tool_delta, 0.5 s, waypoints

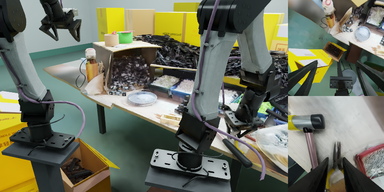R 318 410 600, -7 97 23, 98 3 18, 33. L -300 106 813, 11 89 45, 97 0 -25, 90. Camera 426, 0 40 92, 100 0 0

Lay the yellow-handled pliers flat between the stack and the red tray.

R501503501498501499467
